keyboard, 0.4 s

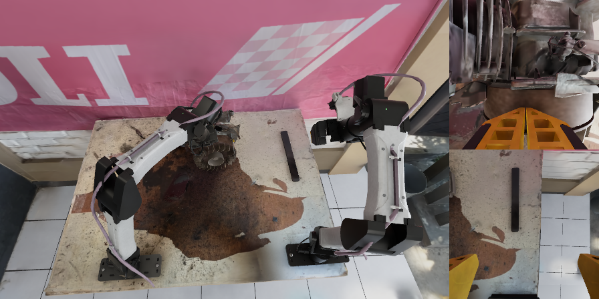R 315 597 453, -3 89 46, 100 -1 8, 94. L -84 725 537, 5 89 45, 98 -14 16, 0. Camera 917, -2 83 56, 100 2 0

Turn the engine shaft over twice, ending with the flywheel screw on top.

L> d30 f15 w2 i1 l3
